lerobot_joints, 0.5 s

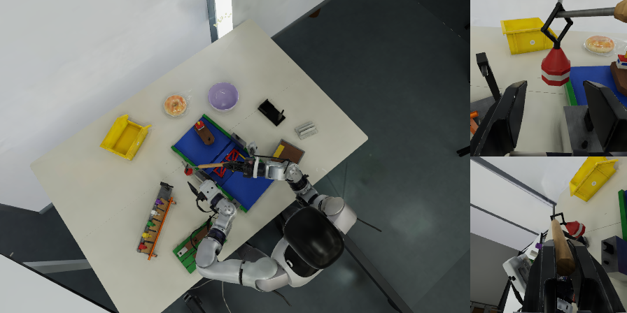R joints -40 -3 -2 -16 93 46 -38, 362 25 204, 73 68 -9, 29 -43 -86, 12. L joints -68 55 -85 -10 -80 -20 67, 408 136 127, 98 12 -16, 12 -99 -2, 49. Camera 117 177 1215, 24 -18 -95, -61 -79 0
{"right_j1.pos": -39.7, "right_j2.pos": -3.4, "right_j3.pos": -2.2, "right_j4.pos": -16.1, "right_j5.pos": 93.2, "right_j6.pos": 45.9, "right_j7.pos": -37.6, "right_grip.pos": 14, "left_j1.pos": -67.6, "left_j2.pos": 54.9, "left_j3.pos": -85.2, "left_j4.pos": -10.5, "left_j5.pos": -80.1, "left_j6.pos": -20.1, "left_j7.pos": 67.3, "left_grip.pos": 60}

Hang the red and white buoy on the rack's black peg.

{"right_j1.pos": -39.7, "right_j2.pos": -3.4, "right_j3.pos": -2.2, "right_j4.pos": -16.1, "right_j5.pos": 93.2, "right_j6.pos": 45.8, "right_j7.pos": -37.6, "right_grip.pos": 0, "left_j1.pos": -67.8, "left_j2.pos": 55.6, "left_j3.pos": -84.8, "left_j4.pos": -5.4, "left_j5.pos": -82.1, "left_j6.pos": -20.2, "left_j7.pos": 57.5, "left_grip.pos": 60}
